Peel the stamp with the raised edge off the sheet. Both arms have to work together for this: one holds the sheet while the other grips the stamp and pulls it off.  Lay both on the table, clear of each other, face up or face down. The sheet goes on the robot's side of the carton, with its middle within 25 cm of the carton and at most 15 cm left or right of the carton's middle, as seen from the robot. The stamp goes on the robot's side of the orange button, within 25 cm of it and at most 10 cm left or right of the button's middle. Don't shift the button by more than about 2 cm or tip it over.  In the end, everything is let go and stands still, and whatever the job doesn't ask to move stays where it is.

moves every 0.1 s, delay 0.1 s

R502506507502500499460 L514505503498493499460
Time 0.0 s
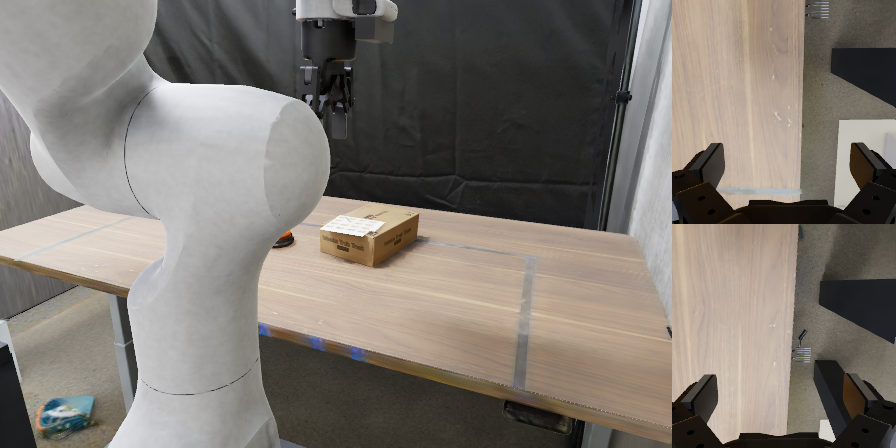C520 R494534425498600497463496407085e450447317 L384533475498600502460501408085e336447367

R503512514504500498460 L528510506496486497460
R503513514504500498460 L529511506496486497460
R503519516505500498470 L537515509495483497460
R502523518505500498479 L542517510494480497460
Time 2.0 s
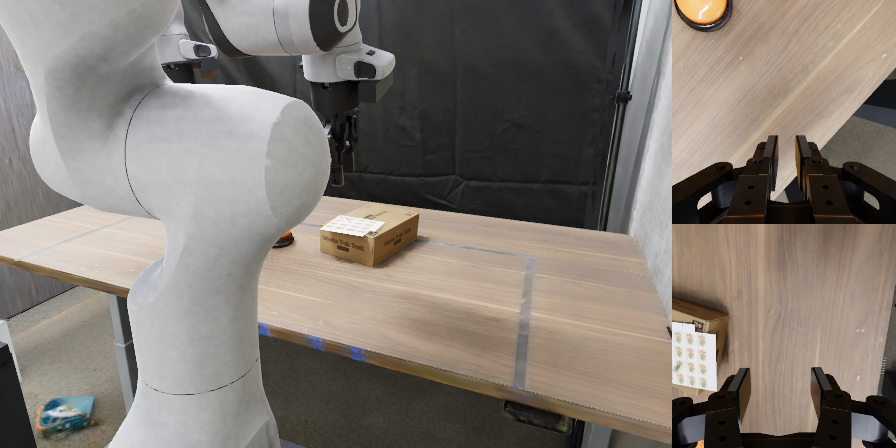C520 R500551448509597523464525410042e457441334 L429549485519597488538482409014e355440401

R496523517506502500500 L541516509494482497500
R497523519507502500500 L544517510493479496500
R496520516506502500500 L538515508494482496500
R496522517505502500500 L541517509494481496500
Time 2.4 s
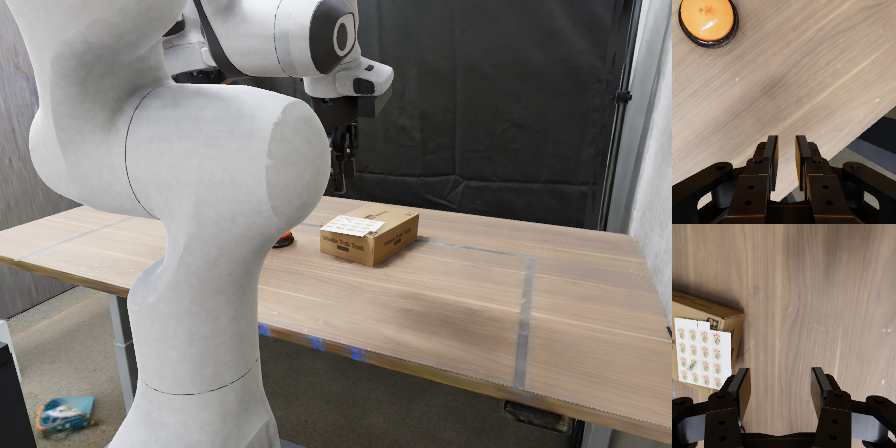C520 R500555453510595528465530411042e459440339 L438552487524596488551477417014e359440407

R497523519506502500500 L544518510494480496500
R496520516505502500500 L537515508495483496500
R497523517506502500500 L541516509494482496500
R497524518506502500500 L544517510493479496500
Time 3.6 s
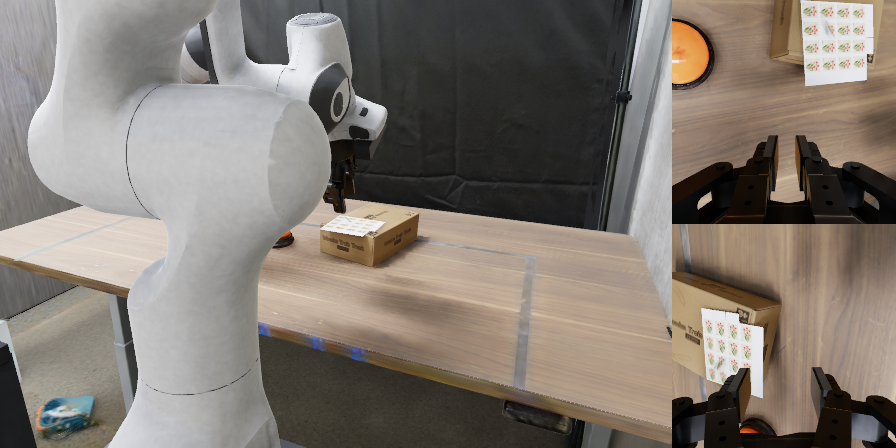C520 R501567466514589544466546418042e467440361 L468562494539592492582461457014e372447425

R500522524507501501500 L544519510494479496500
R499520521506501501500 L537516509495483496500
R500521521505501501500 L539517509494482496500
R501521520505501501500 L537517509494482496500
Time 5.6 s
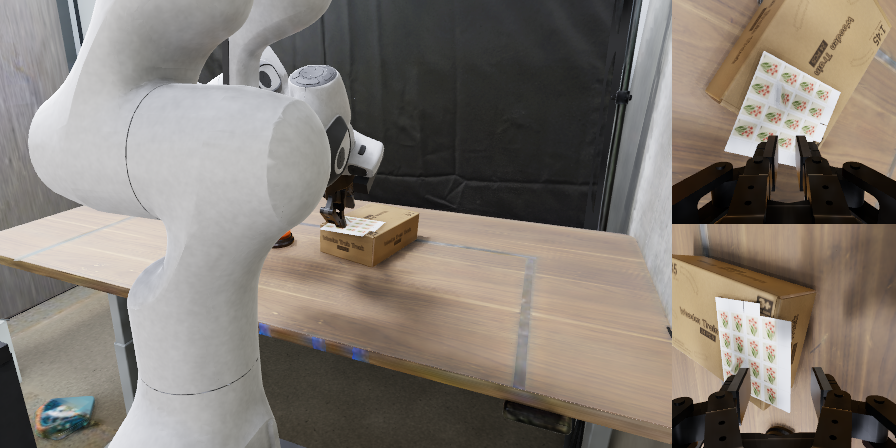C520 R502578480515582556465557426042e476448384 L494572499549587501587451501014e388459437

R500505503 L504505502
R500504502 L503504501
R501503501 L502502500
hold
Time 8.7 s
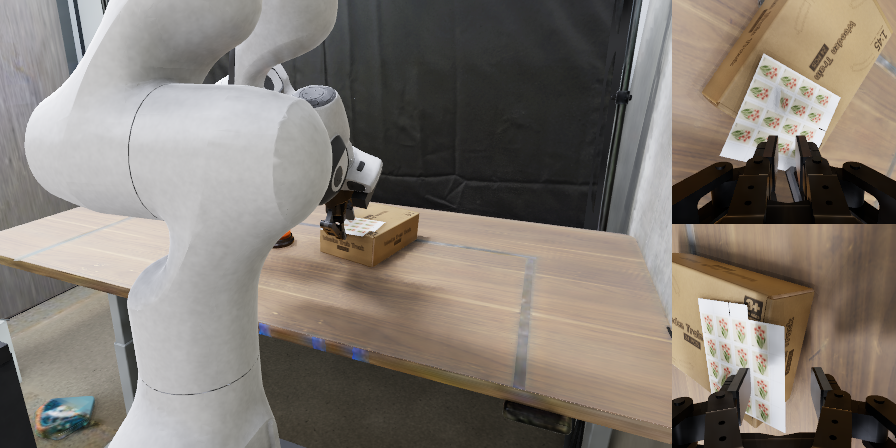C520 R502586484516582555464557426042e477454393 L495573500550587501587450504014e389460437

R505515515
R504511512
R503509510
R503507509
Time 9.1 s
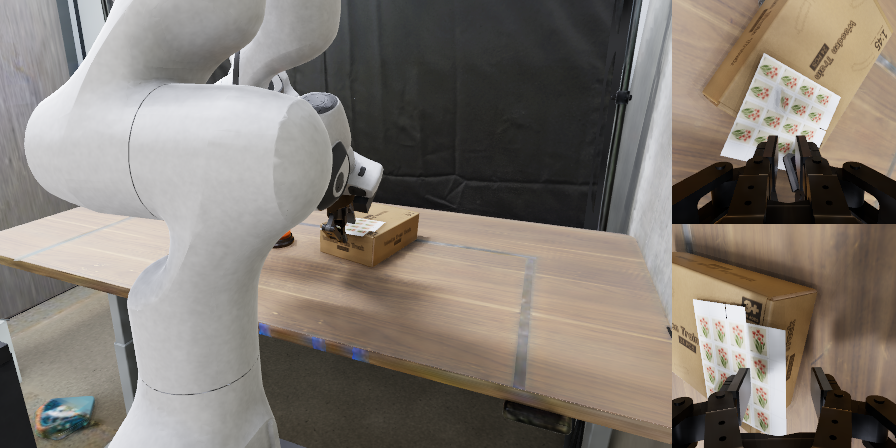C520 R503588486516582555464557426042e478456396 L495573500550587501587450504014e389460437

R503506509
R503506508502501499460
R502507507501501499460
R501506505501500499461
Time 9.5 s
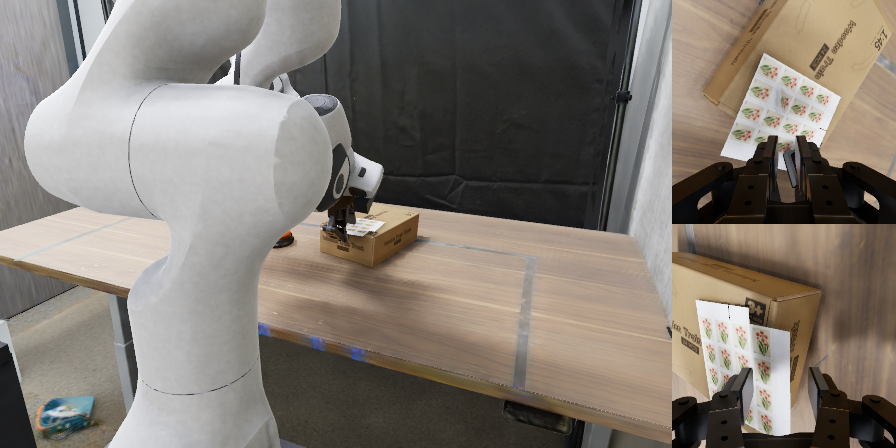C520 R503589487517581556464558427029e479457397 L495573500550587501587450504014e389460437

R500504503500500500471
R501501502500500500480
R501501499499500500490
R500503497
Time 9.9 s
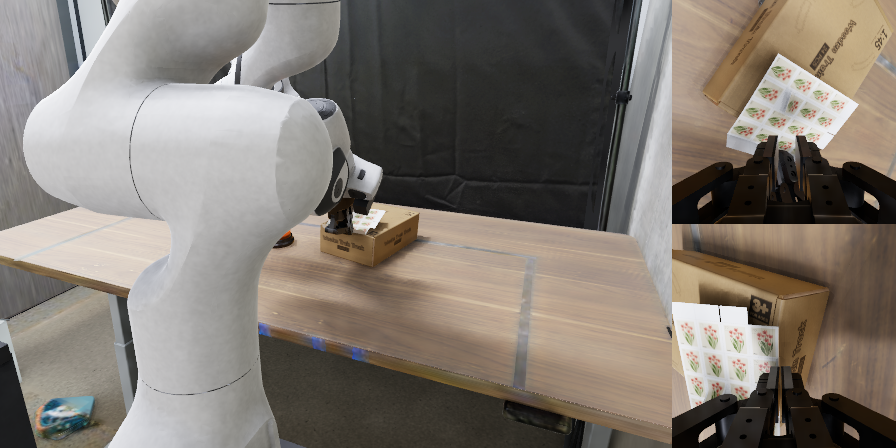C520 R503589489517580558465560428002e479458399 L495573500550587501587450504014e389460437

R500503496
R500503497
R500503497
R500503497
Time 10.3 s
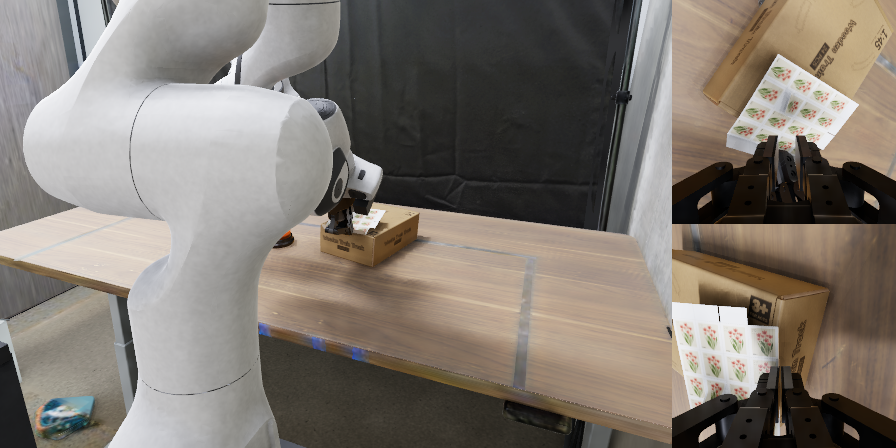C520 R503589489517580558465560428002e479458399 L495573500550587501587450504014e389460437

R500503497
R500503497
R499499496
R499496496
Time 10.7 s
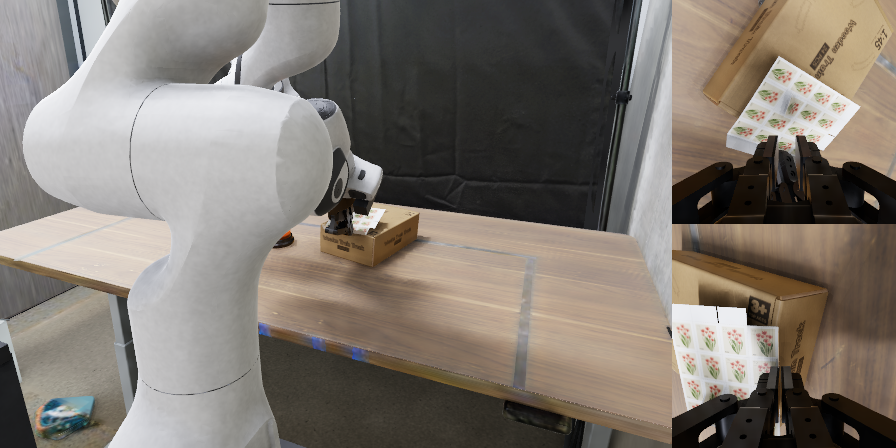C520 R503590488517580557465559428002e478458399 L495573500550587501587450504014e389460437

R499493495
R498490495
R498490495
R498490495
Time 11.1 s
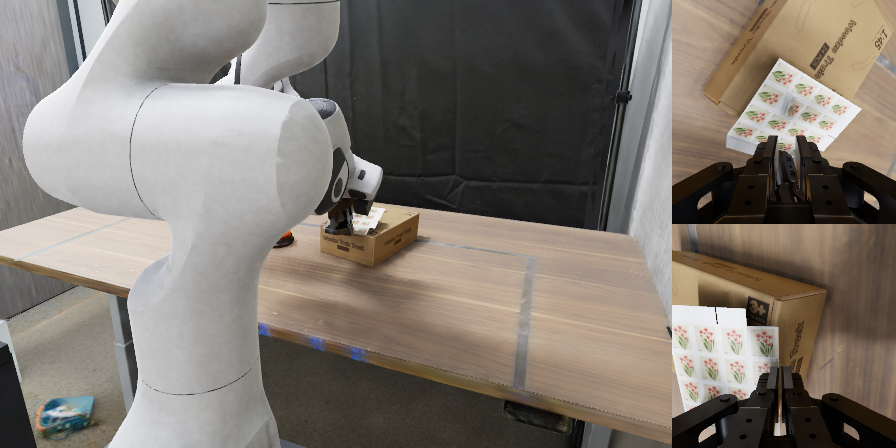C520 R503590488517581557465559427002e478458399 L495573500550587501587450504014e389460437

R498490495
R498490496
R498490496
R498491496
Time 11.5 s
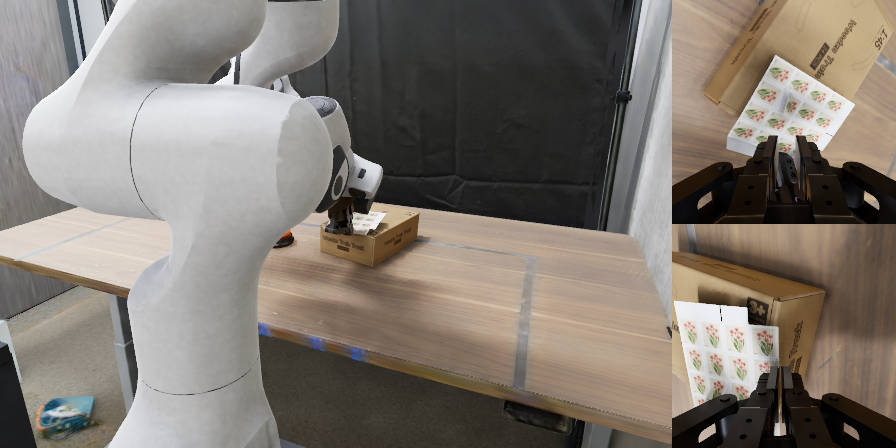C520 R503589488517581556464558427002e478457397 L495573500550587501587450504014e389460437

R499494497
R499496498
hold
hold
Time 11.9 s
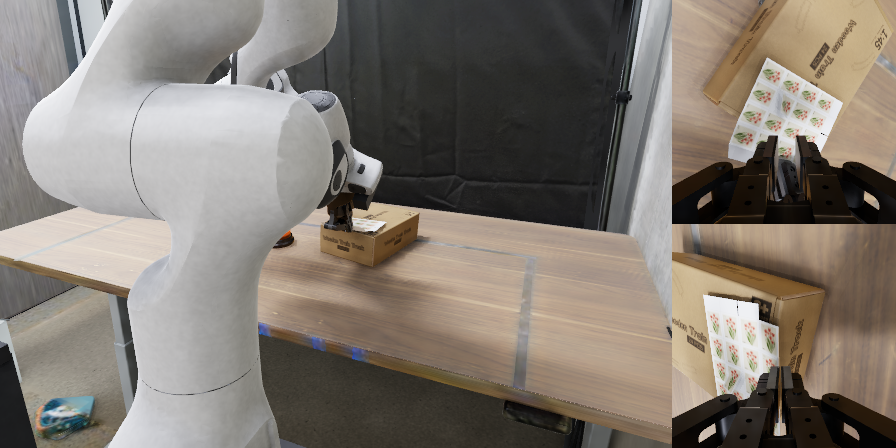C520 R503587487517581556464558427002e477456396 L495573500550587501587450504014e389460437

R500501502
R500501502
R500501502
R500501502
R500501502
R500501502
R500501502
R500501502
R500501502
R500501502
R500501502
R500501502
R500501502
R500501502
R501501502
R501501502 L505512507500501500500
R501502501 L509525513501502499500
R500502501 L513533516
L517537517501502498500
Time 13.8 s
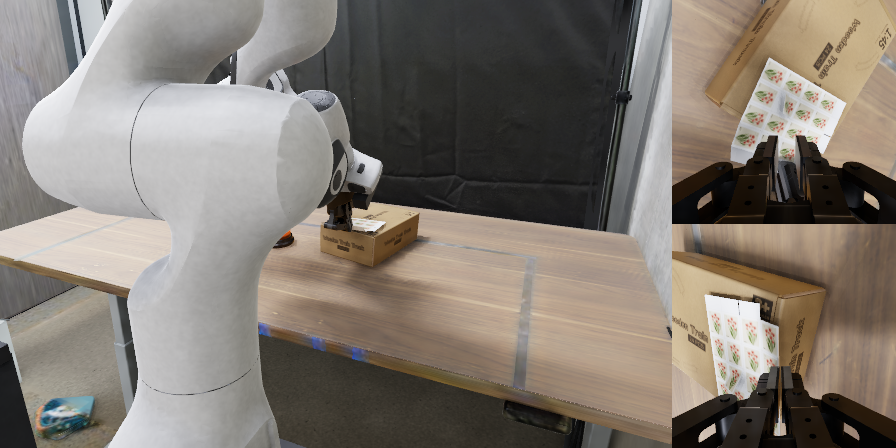C520 R503587487517581556465558427002e477456396 L495576500549587500587451503014e390462439

L519532515501501497500
L520526513502500497500
L519518511502499497500
L517513510503499497500
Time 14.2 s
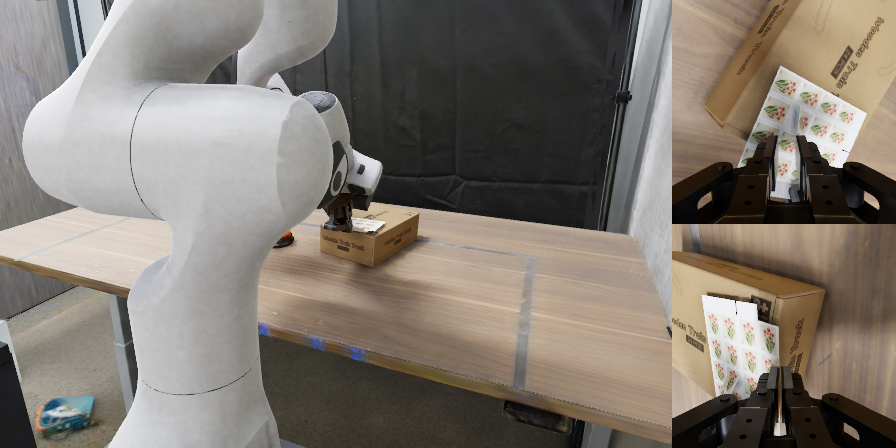C520 R503587487517581556464558427002e477456396 L497584502549587498587451502014e392467443

L514508509503499498500
L511506509503499498500
L509505509503499498500
L508505508503499498500
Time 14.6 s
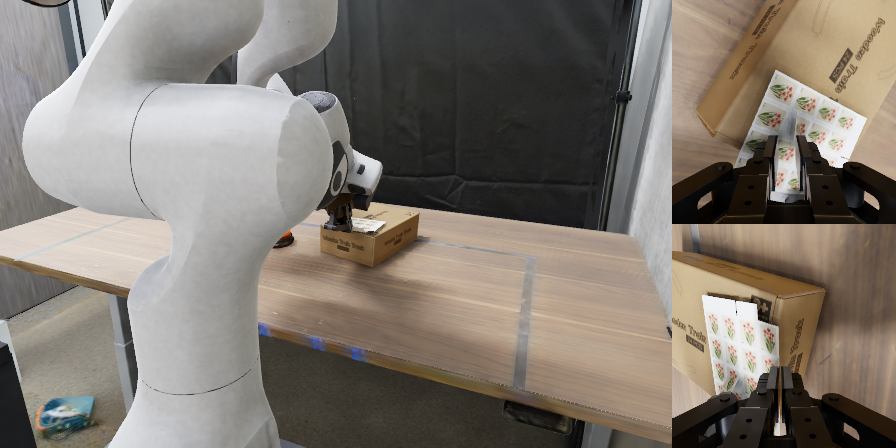C520 R503587487517581556464558427002e477456396 L499585502550587498587450502014e393469444

L508505507503499498486
L508505507503499498486
L507505506503499499489
L505505505
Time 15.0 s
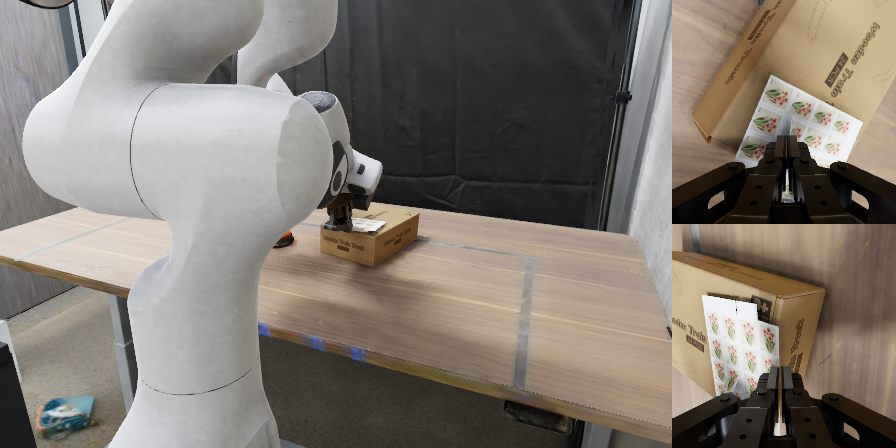C520 R503587487517581556464558427002e477456396 L500585503551586499586449502002e394470444

L504504504
R499500498 L503504503
R499500498 L503504503
R499500498 L503504503
R499501498 L503504503
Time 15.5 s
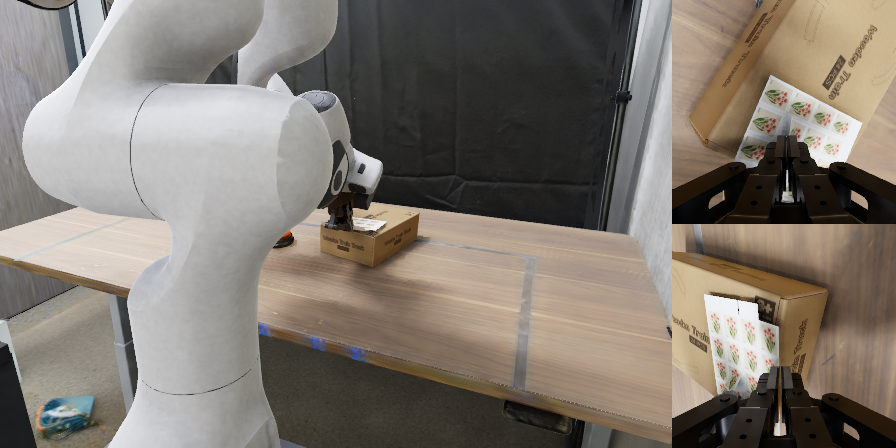C520 R503587488517581556464559427002e478456396 L500585503551586500586449502002e394470445

R499501498 L503504503
R499501498 L503504503
R499501498 L502504503
R499501498 L504501504
R499501498 L505498505
R499501498 L507494507
R499501498 L508491508
R498501498 L507488508
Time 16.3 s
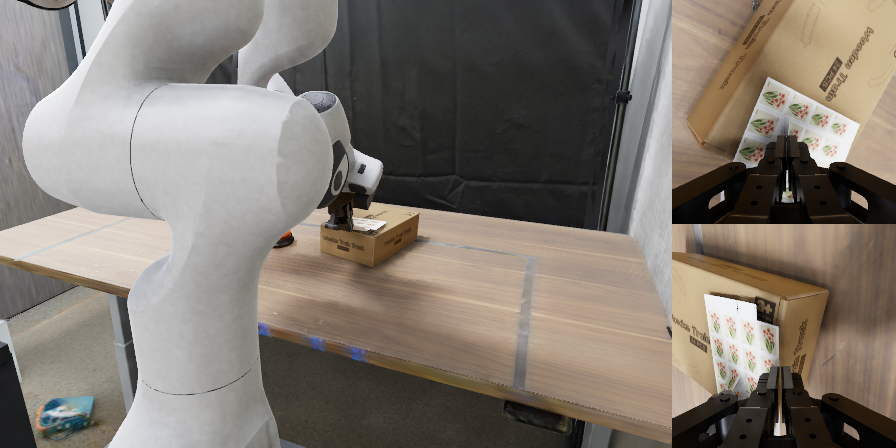C520 R503587488517581556464559427002e478456396 L501584504552586501586448501002e394470444

R498501498 L506485507
L500480504
R501497503 L494475500
R503496504 L491479497497500502499
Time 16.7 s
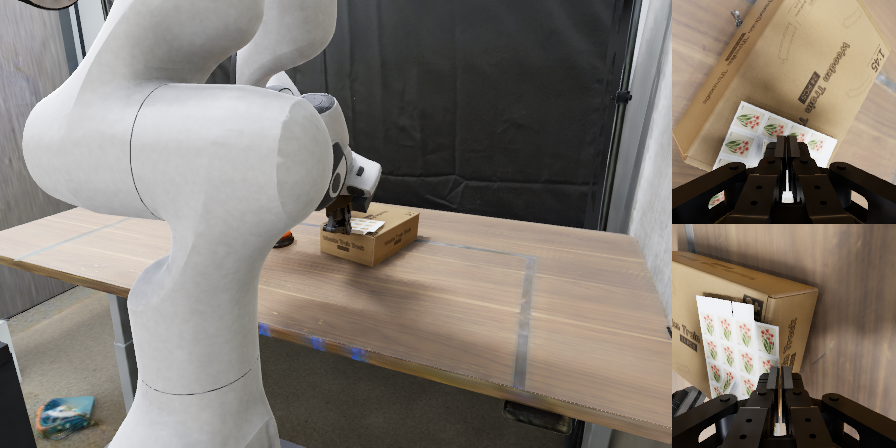C520 R502588486517581556465558426002e477456396 L503581507553585503585447500002e395470444

R503496504 L490483495497500503499
R503496504 L490488493497500503499
R502497503 L490492493497500503499
R502497503 L490494493497499503499
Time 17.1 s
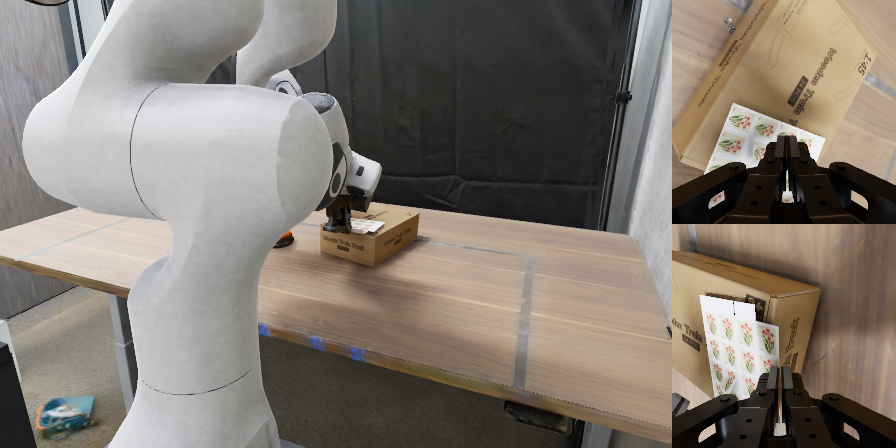C520 R502588487517581556465558427002e477456396 L503578508554584503584446500002e394469443

R502497502 L490494493496499503499
R502498501 L490494493497499503499
L492495494
L494497495
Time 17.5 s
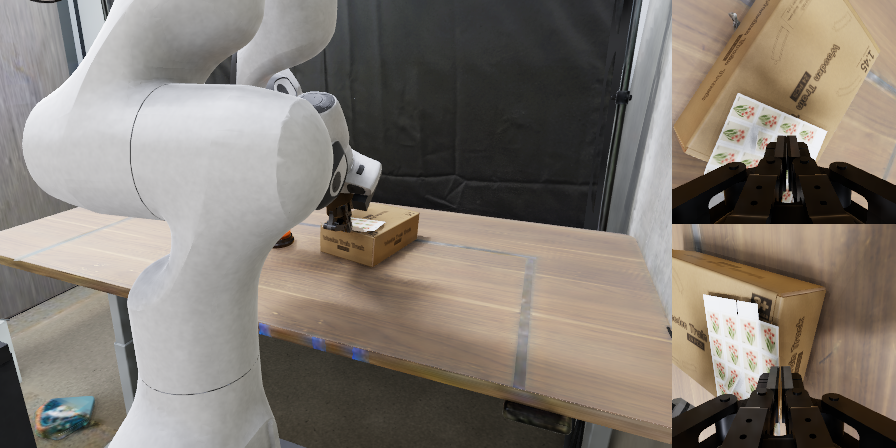C520 R503587487517581557465559427002e477456396 L502576507552585501585448502002e393467442

L497500496
L499502498
L500502500
L501502502
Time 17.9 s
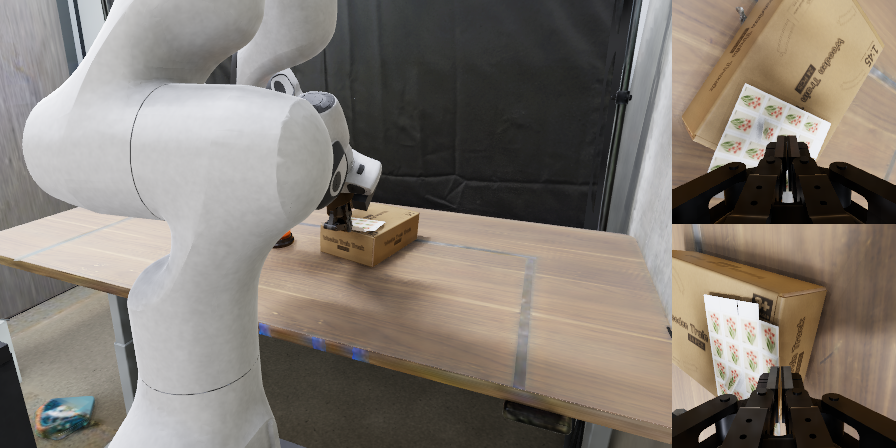C520 R503587487517581557465559427002e478456396 L501576505551586500586449502002e392466441

L501501503
L502500502
L502500502
L502500502
L502500502
L502500502
L502500502
L502500502
L502500502
L502500502
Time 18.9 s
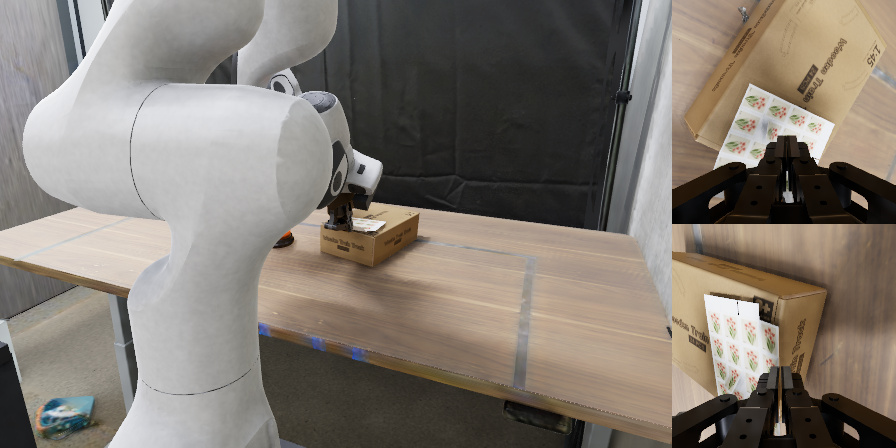C520 R503587487517581557464559427002e478456396 L500576506551586501586449502002e392466441

L502501502
L502501501
L502501501
L501502501
L499508499500501500514
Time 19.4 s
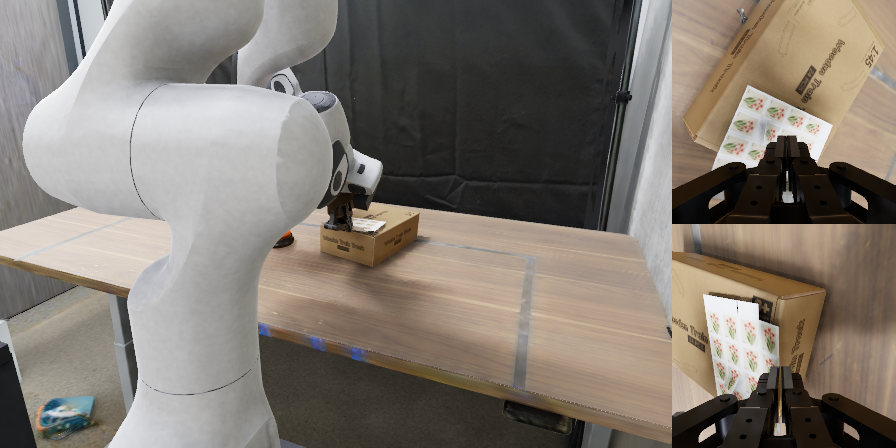C520 R503587487517581556464558427002e478456396 L501576506551586501586449502002e392466441

L496514498501501499513
L495518497501501499511
L495520497
L495515496
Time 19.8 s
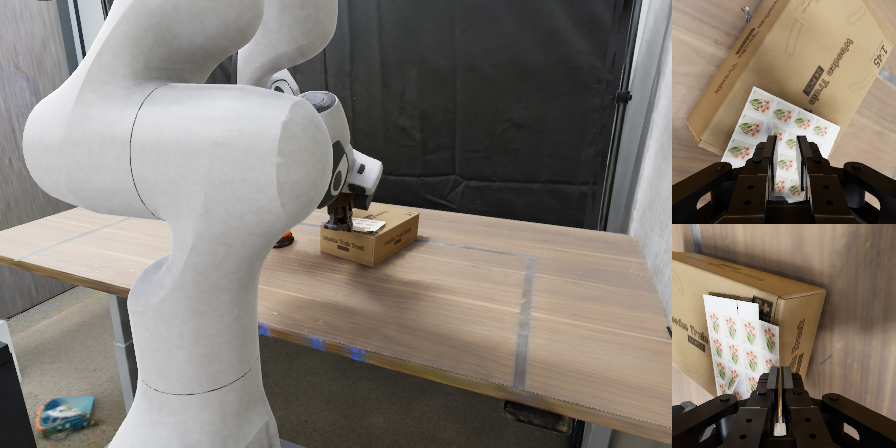C520 R503587487517581556465558427002e478456396 L500579506551586501586449502015e393467442

L498512496
L500509496
L501508497
L503507497
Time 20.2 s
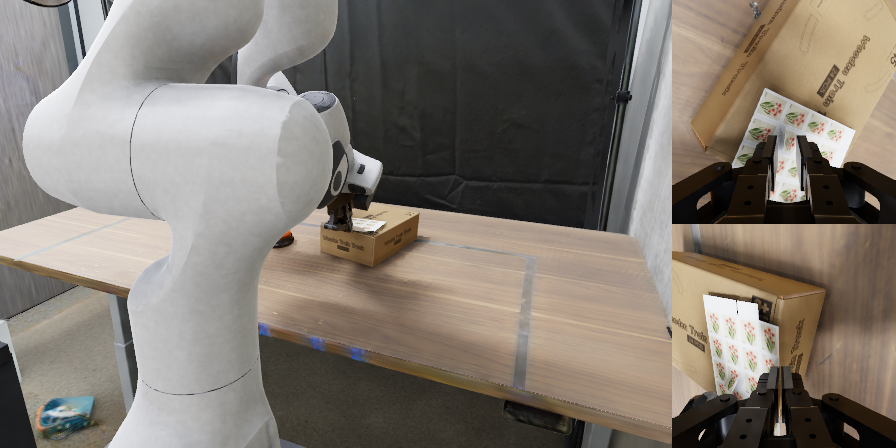C520 R503587487517581556465558427002e478456396 L500584505550586501586450502015e394469444

L504508498
L504505499
L505505500
L506504500
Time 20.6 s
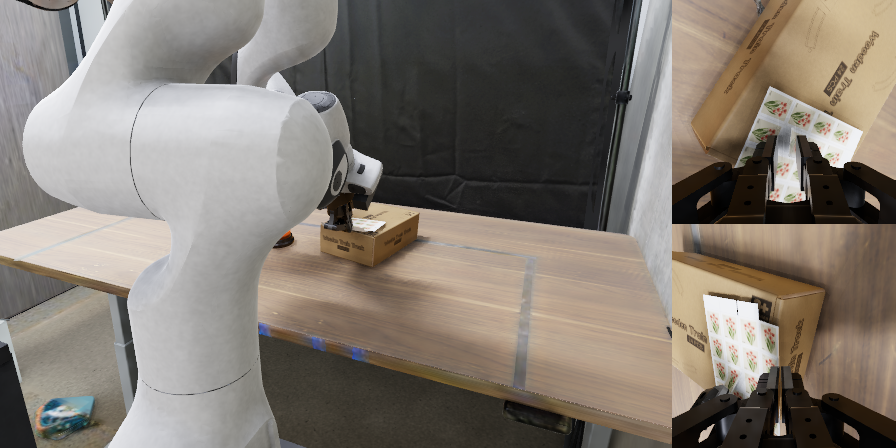C520 R503587487517581556464558427002e478456396 L500586505550587500587450502015e395471444

L505502500
L505501500
L504500500
L503500500
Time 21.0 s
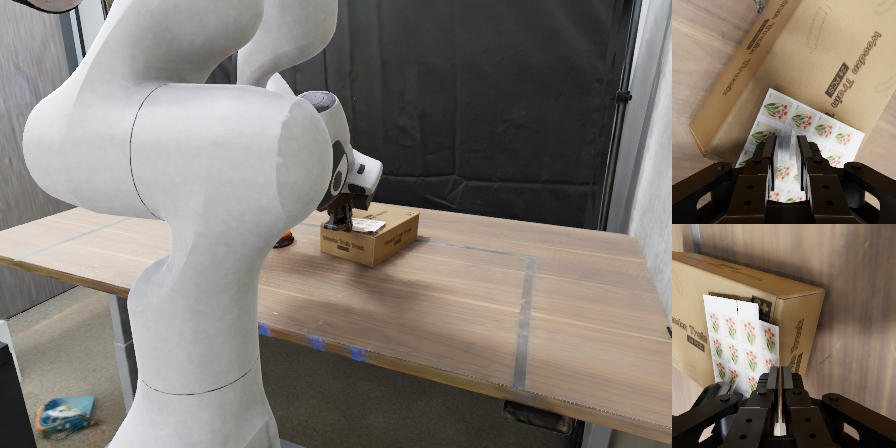C520 R503587487517581556464558427002e478456396 L501587505550586500586450502015e395471445

L503500500
L503500499
L503500499
hold
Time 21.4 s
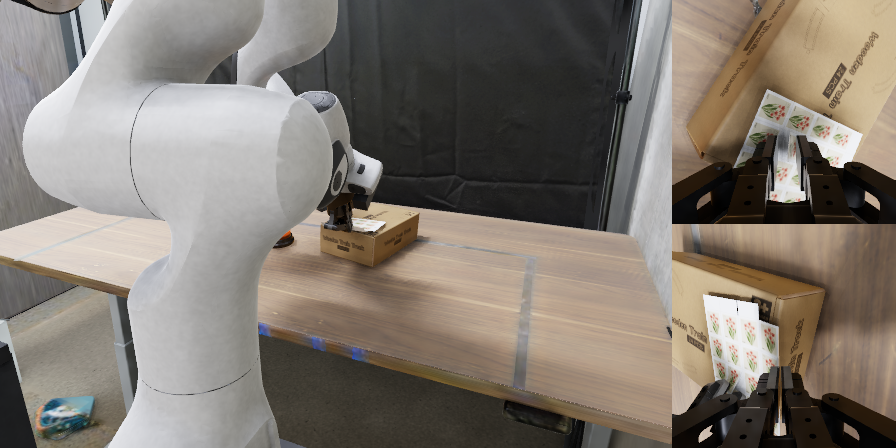C520 R503587487517581556464558427002e478456396 L501587505551586501586449501015e395471445

hold
hold
hold
hold
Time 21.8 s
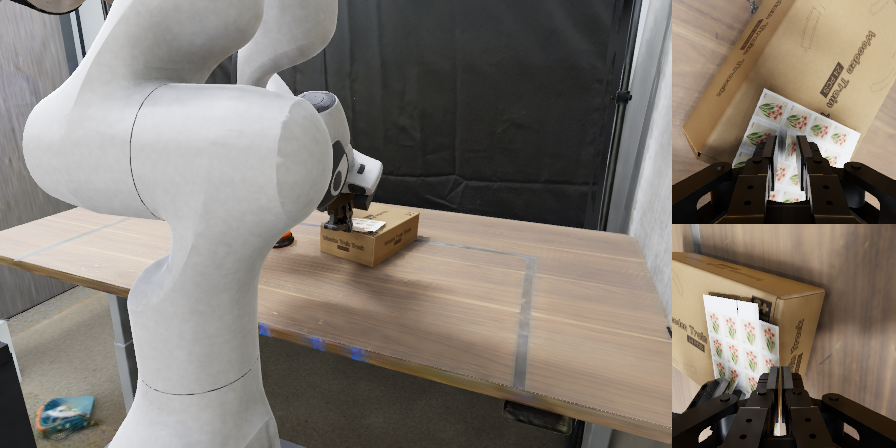C520 R503587487517581556464558427002e478456396 L501587505552586501586448501015e395472445

L500500500500500500494
L501501500500500500494
hold
L501501501
hold
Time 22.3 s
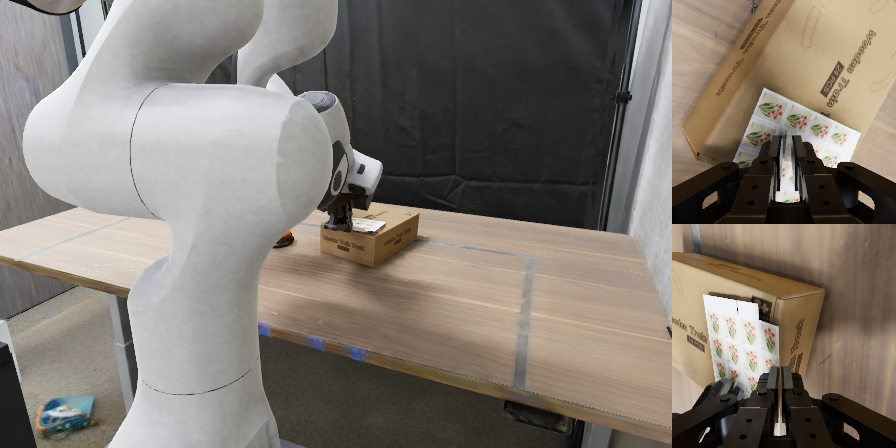C520 R503587487517581556464558427002e478456396 L502587505552586501586448501009e395472445

hold
L500500501500500500491
L500500500500500500491
L500500500500500500494
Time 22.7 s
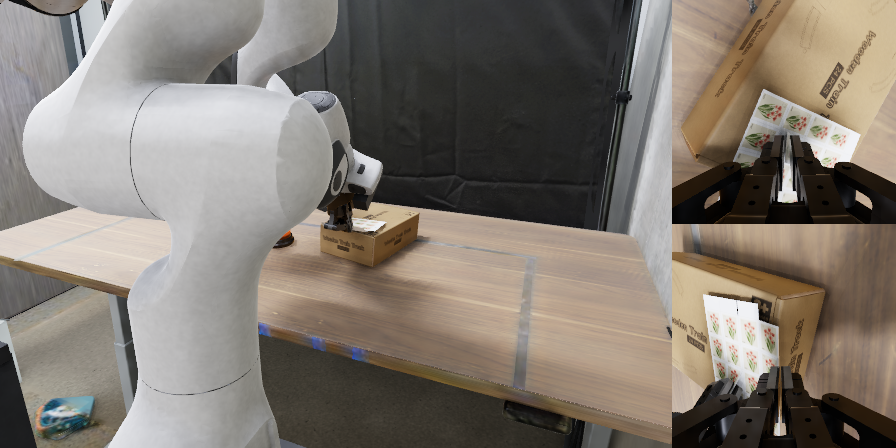C520 R503587487517581556464558427002e478456396 L503586505553585501585447501002e396472445

L496505500
L495506500
L495505500
L496505500
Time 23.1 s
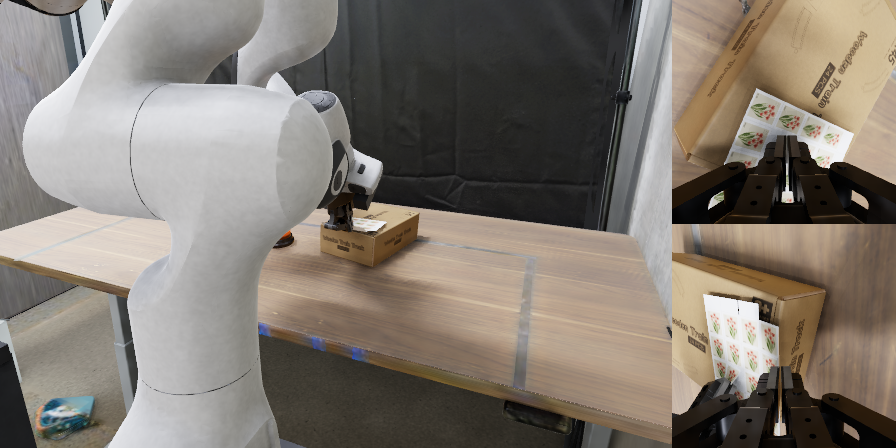C520 R503587487517581556464558427002e478456396 L503586505553585501585447501002e396472445

L496505500
L496504500
L496504500
L496504500
L496504500
L496504500
L496504500
L496504500
L496504500
L496504500
L496504500
L496504500
L496504500
L496504500
L496504500
L497501501
L499498502
L500495503
L501493504
L503490505
L504487506
L504483507
L504479507
L501471507
L498463507
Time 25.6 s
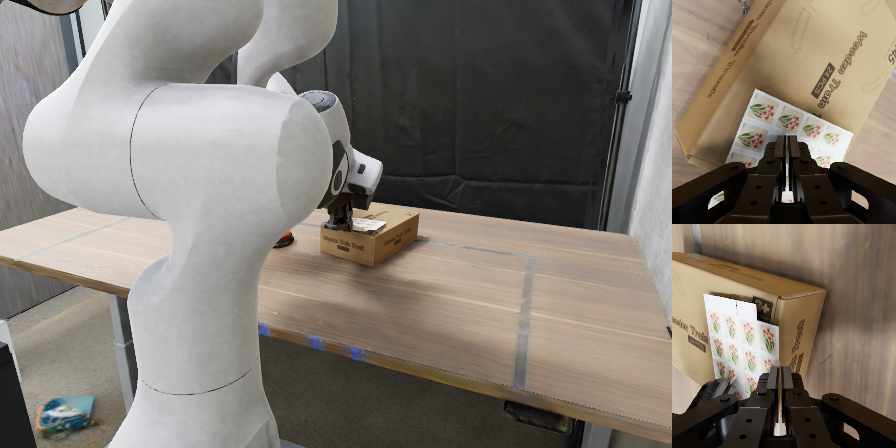C520 R503587487517581556464558427002e478456396 L503585505552585500585448501002e396472445

L497466505
L497473499
R503499502 L498480495
R503499502 L499486493498500502498
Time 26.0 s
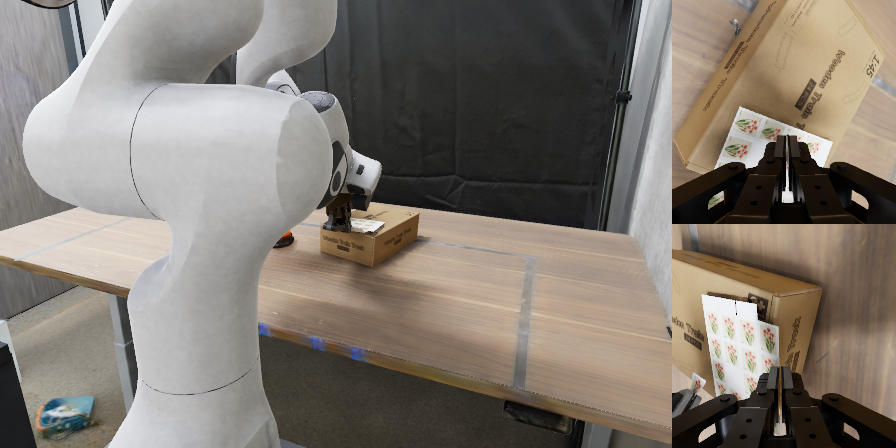C520 R502587487517581556465558427002e477456396 L503580509553585503585447500002e394470444

R503499502 L498488493497500502498
R503499502 L498489494
R503499502 L498491496
R503499502 L498495497
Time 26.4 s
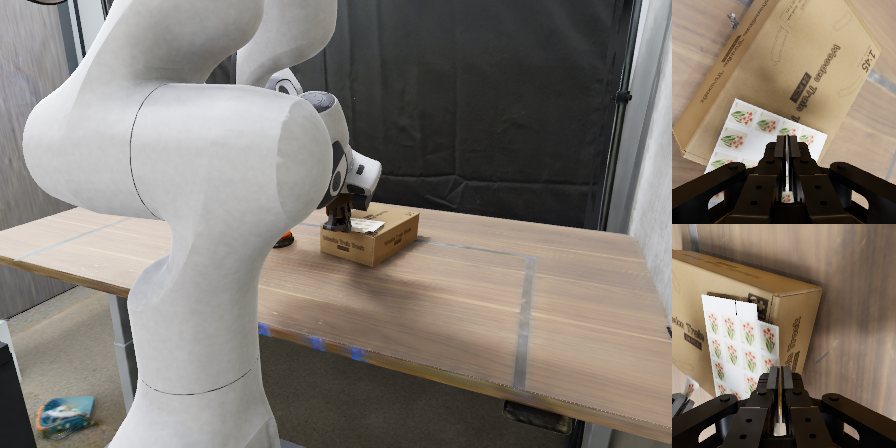C520 R502587487517581556465558427002e477456396 L503577507552585501585448501002e394468443

R503499502 L498499498
R503499502 L498502498
R502499502 L499503499
R502500501
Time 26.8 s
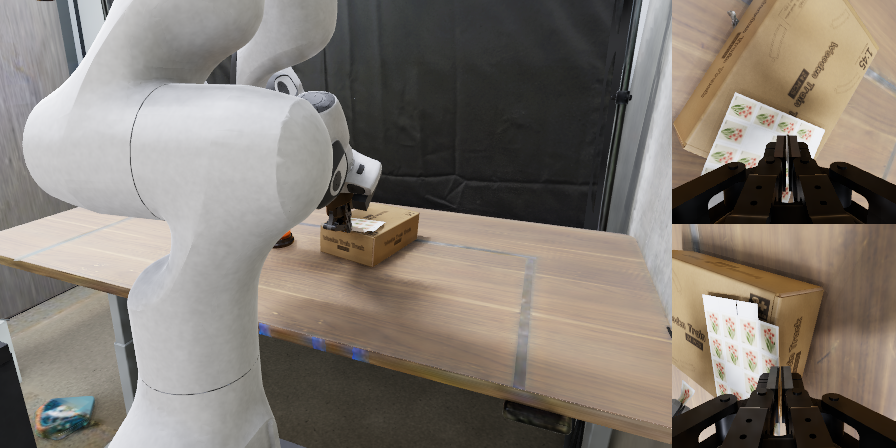C520 R503587487517581556465558427002e477456396 L502576507552586500586448501002e393467442

hold
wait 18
R496492492 L486502496
R492484484 L472504492501500499498
R489476476500500501498 L459506487500500498498
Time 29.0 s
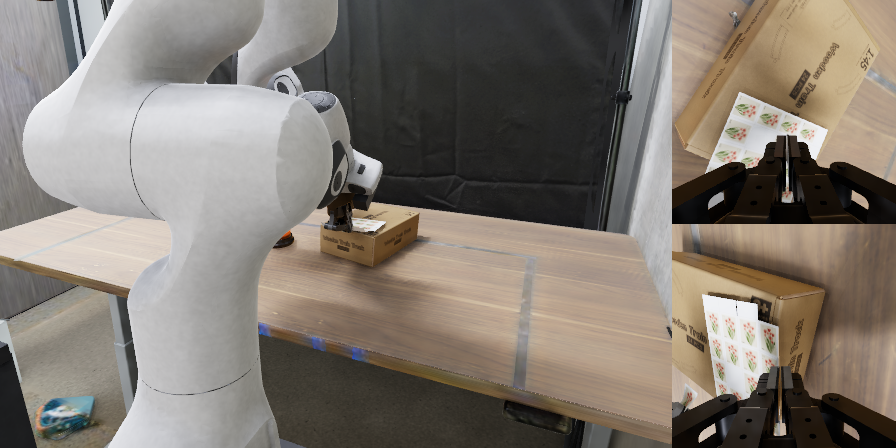C520 R503587487517581556464558427002e477455395 L501577507552585501585448501002e392467442

R487475469496500503498 L448505482
R486475464493500504498 L442503479499501497498
R486479461490500506498 L442501478
R487484461489500507498 L442500477500501497498
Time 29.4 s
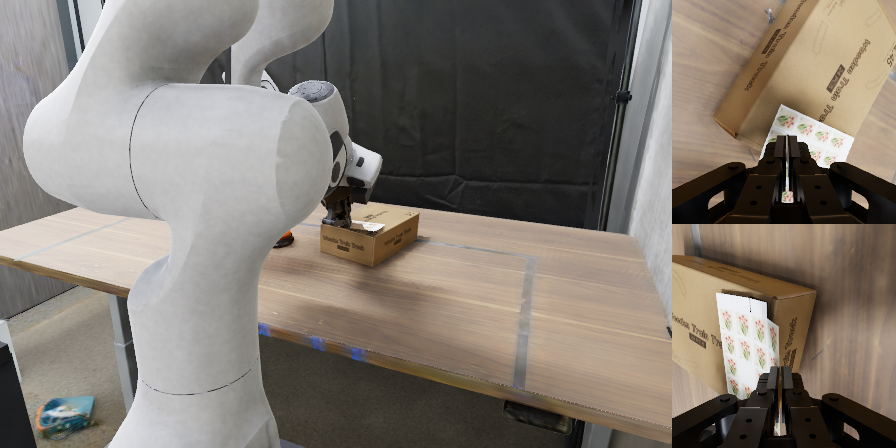C520 R502583482516583553463555425002e476451389 L489580505555584501584445502002e386463443

R488489461488500507498 L442501476
R490494462488500506498 L443501476501501498498
R490502464490500505498 L444505476501501498498
R489509466492500503498 L445507477
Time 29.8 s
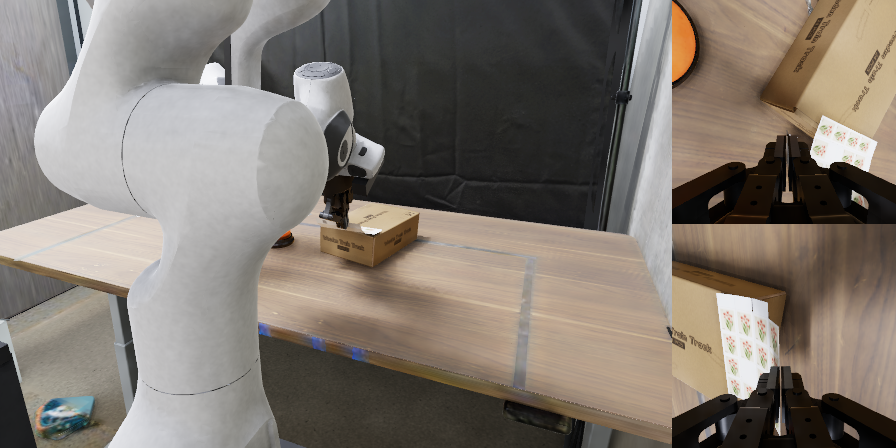C520 R500581475511588546461546420002e476447381 L474581500557582501582443502002e378458442

R488514468494500502498 L448509478501501498498
R486519470495500502498 L452515480
R486523473496500501498 L455520481
R487524477 L459523482
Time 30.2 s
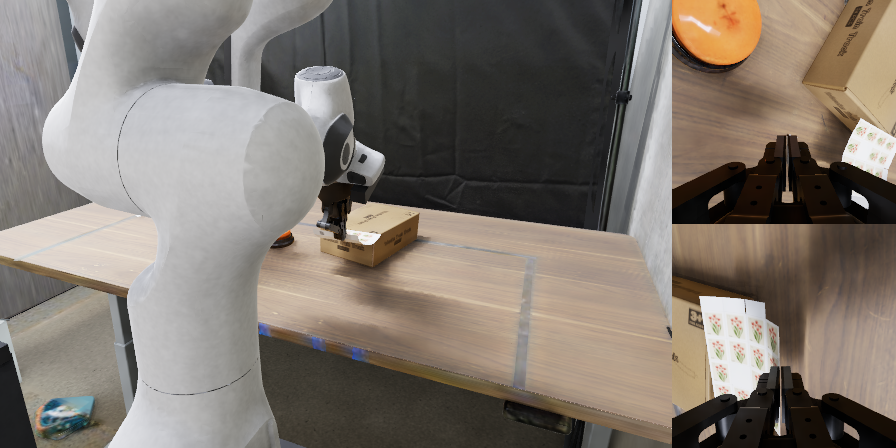C520 R499586469509590542460542418002e477447380 L462585497558581501581442502002e372455442

R487526480 L462527483
R489525483 L467529485
R491523485 L473529487
R494517487 L481524490
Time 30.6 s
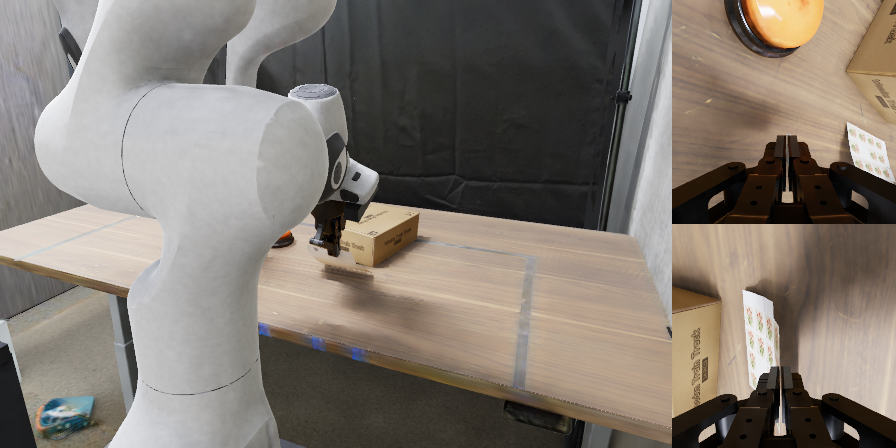C520 R496592465509591540458540418002e477449385 L451593493558581501581442502002e369456443

R495517488 L489522493
R495516488 L495519495
R494516488 L498517497
R494512489 L501513499
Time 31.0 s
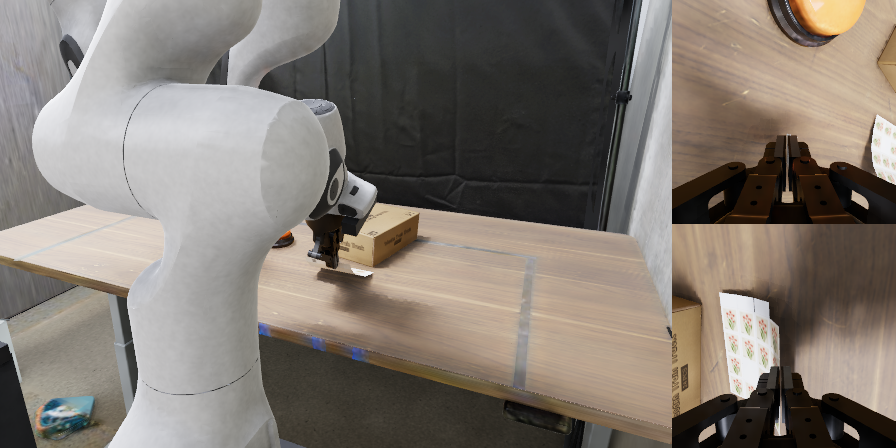C520 R495598462509591540458540418002e479452390 L447600491557582501582443501002e368458447

R495511489 L502510501
R495509490 L502508502
R496509490 L502508503
R496506491 L502506503
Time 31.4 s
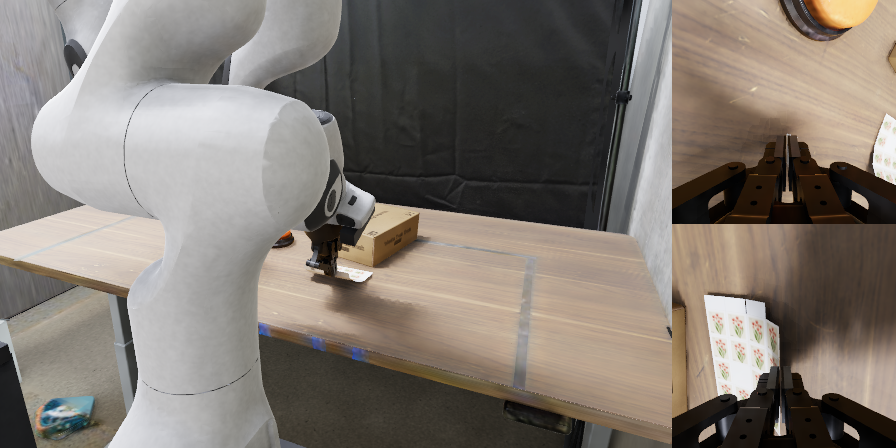C520 R494601461508591540458540418002e480454393 L447602490558582500582442501002e369460449

R496507491 L502506503
R495507491 L501507503
R495506491 L501507502
R496505492 L501506502
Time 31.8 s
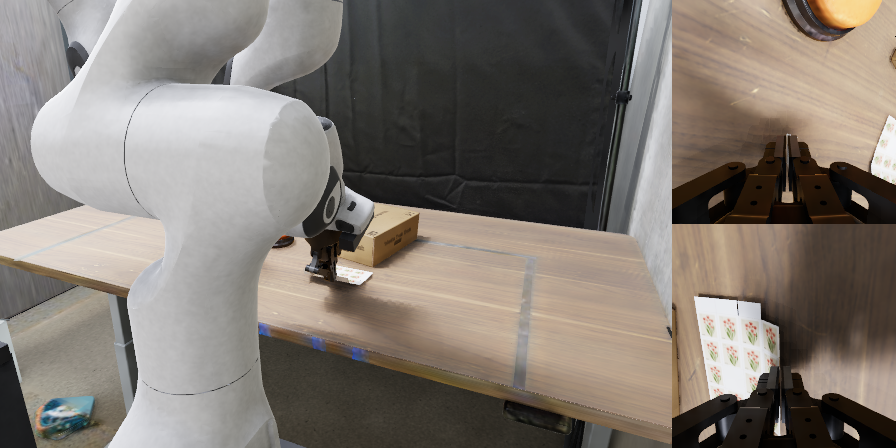C520 R494603460508591540458540418002e481455394 L447603490558582500582442501002e369461450

R496502493 L501504502
R497501493 L501503503
R497500494 L501502503
R497499494500499499518 L500502503500499499514
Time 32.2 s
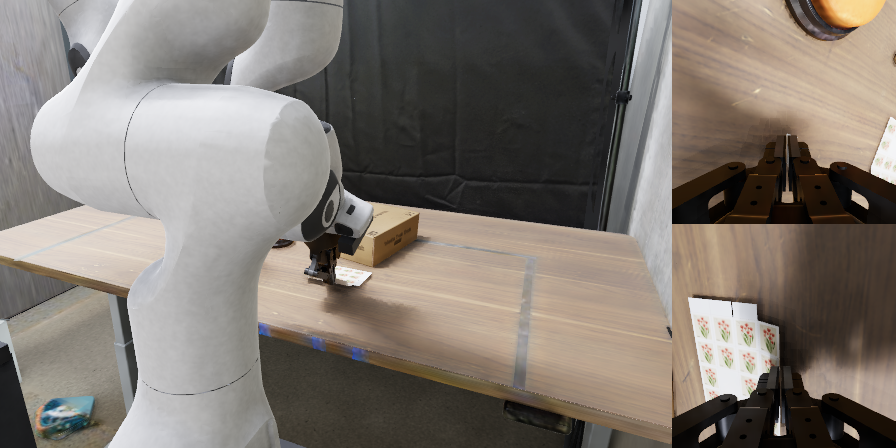C520 R494604460509591540459540418002e481456395 L447604490558581501581442501002e369461451

R497499494500499499518 L500502502
R498499495500499500515
R499499497500499500506 L500500500500500500494
L501499499500500500490
